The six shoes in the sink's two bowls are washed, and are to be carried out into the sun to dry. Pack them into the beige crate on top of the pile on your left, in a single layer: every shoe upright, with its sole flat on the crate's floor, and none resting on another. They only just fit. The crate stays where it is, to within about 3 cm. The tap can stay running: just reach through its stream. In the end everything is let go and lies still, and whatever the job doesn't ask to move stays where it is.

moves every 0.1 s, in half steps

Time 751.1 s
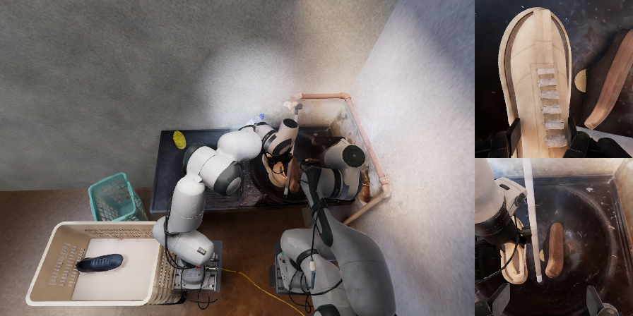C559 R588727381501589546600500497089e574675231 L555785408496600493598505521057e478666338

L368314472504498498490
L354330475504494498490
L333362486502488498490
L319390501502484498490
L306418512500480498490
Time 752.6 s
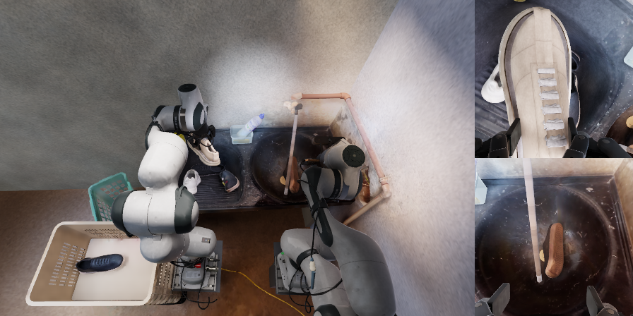C559 R588727381501589546600500497089e574675231 L456737410507600495581497559057e448647296

L320462429507468495490
L324464419509468495490
L326468411508468497490
L328472399508468499490
L330476392508466501490
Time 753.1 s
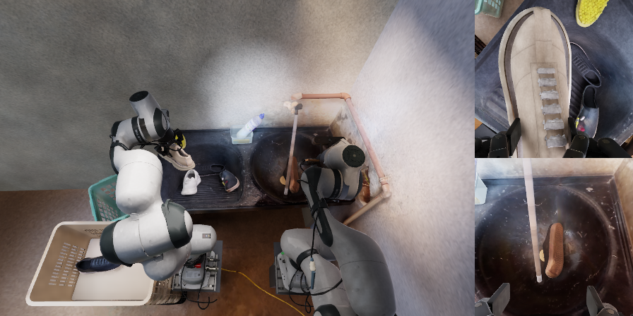C559 R588727381501589546600500497089e574675231 L427732398513599500568492573057e445648283

L336480380508466501490
L342484373510464503490
L351490364510464503490
L358494356510464503490
L369500347510464503490
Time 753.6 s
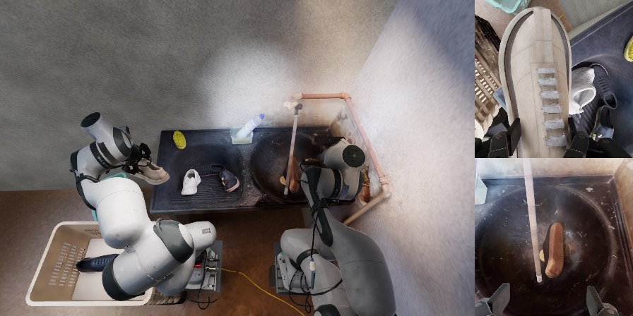C559 R588727381501589546600500497089e574675231 L394729374514599508546486588057e449652268

L378504342510462505490
L388510337510462505490
L397514332509460507490
L410522328511460507490
L418526324511460509490
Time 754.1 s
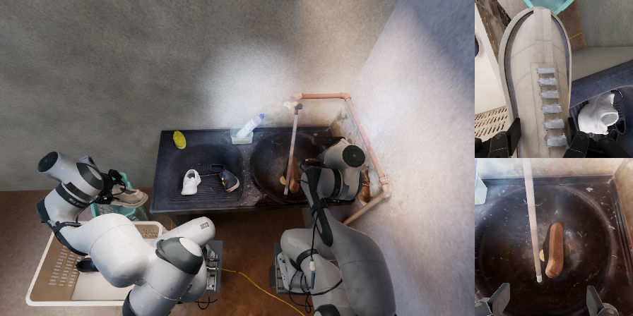C559 R588727381501589546600500497089e574675231 L373732343511598516522482596057e458658257

L430534324511460511490
L436538326511460513490
L447542336511462513490
L454544346508464515490
L465540370508470515490
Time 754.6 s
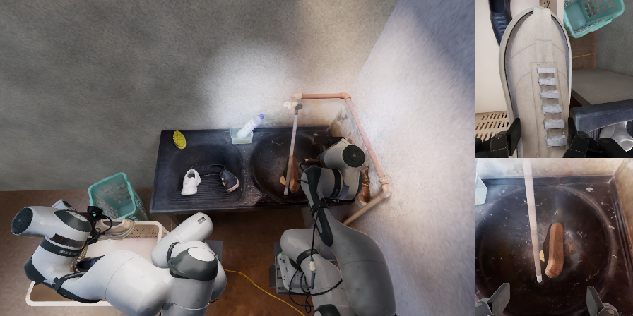C559 R588727381501589546600500497089e574675231 L364738312505597522499478598057e471665251

L471536390506474515490
L478526421504480515490
L480520442503486514490
L481512468501492512490
L483506486499496512490
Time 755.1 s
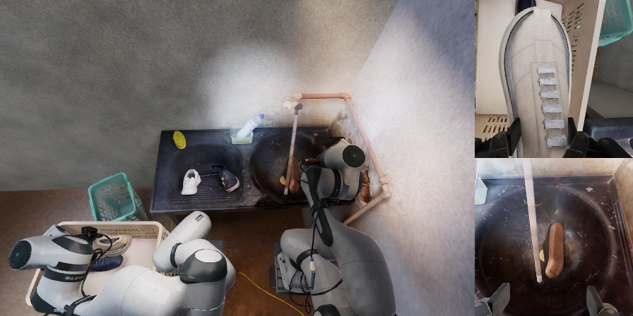C559 R588727381501589546600500497089e574675231 L362744295499597525487475596057e479669250

L482502498499498510490
L482500500499500510490
L482500500499500510490
L482498500499500510490
L486498501499500508490
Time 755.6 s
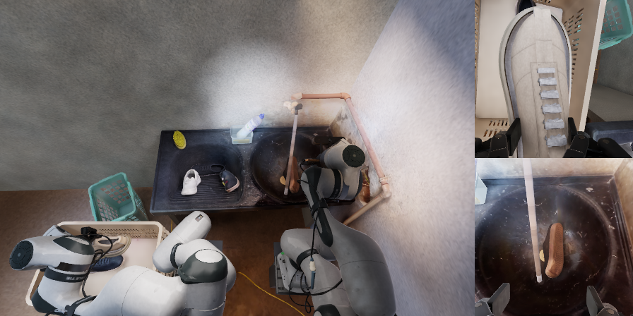C559 R588727381501589546600500497089e574675231 L361744294496597525487475596057e480669250

L492498501
L496498504
L498500504
hold
hold
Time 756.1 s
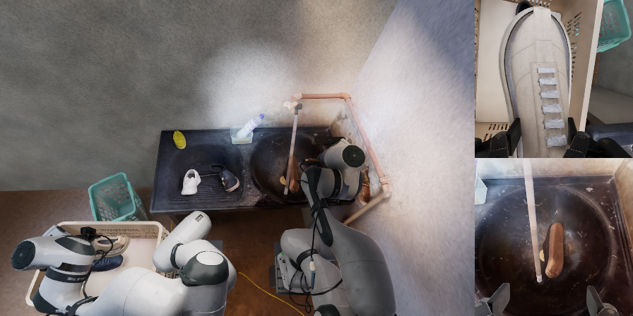C559 R588727381501589546600500497089e574675231 L360744294494597525488475596057e480670249

hold
hold
hold
hold
hold
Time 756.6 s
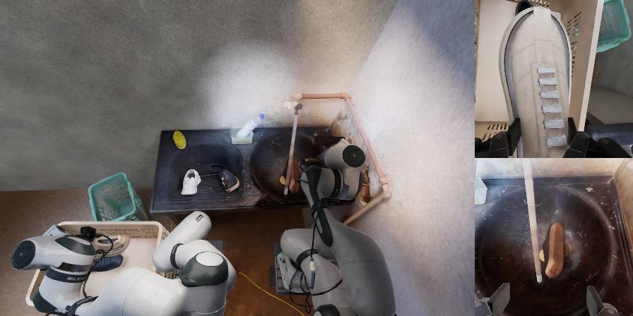C559 R588727381501589546600500497089e574675231 L360744295495597525488474596057e480670249

hold
L490524501494500497490
L481550504488500495490
L457588508475500489490
L435618507463502484490
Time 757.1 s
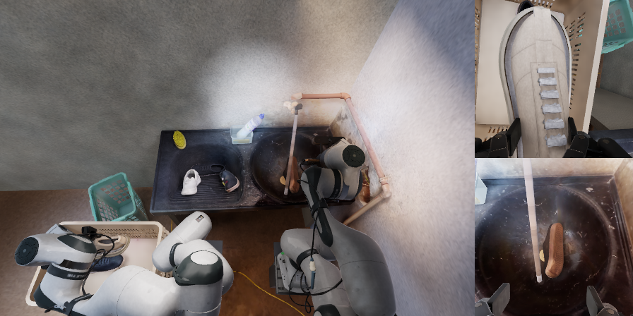C559 R588727381501589546600500497089e574675231 L357750296495598521487478597057e474667251

L417640505454502481490
L408650498446502478490
L410656491446500478490
L417658483446500480490
L449656487461498484490
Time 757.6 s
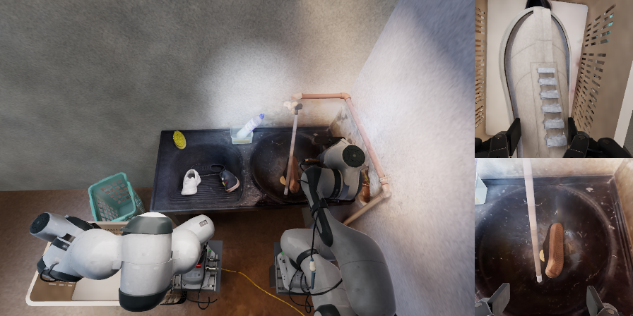C559 R588727381501589546600500497089e574675231 L346776301505600499487501599057e444652272

L481656488475498487490
L514644485491500493490
L538632480504500496490
L558614480514500499490
L572600481522500502490
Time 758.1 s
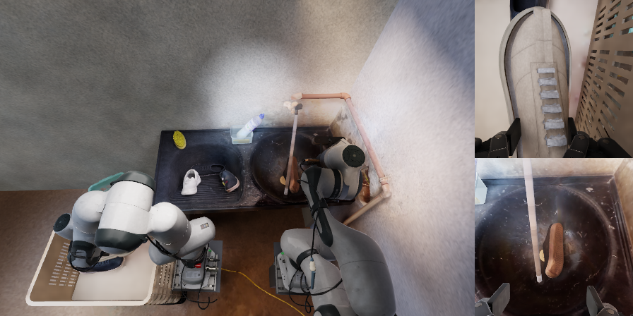C559 R588727381501589546600500497089e574675231 L348798304507600497486504599057e427650299

L576582488526500503490
L577572492528502505490
L575564492526502505490
L572558489523502506490
L562548486519500506490
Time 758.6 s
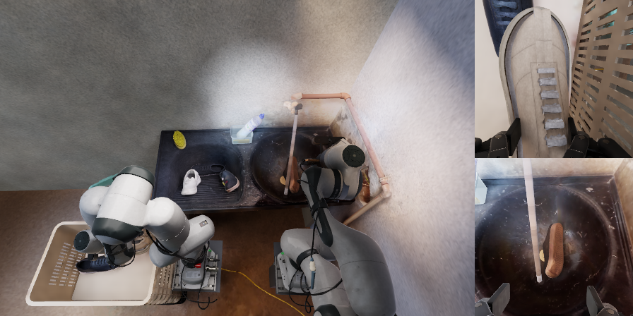C559 R588727381501589546600500497089e574675231 L361811307503599516486485598057e424651305

L554540484516500504490
L536528482508502503490
L522518480
L514512481
L512510481
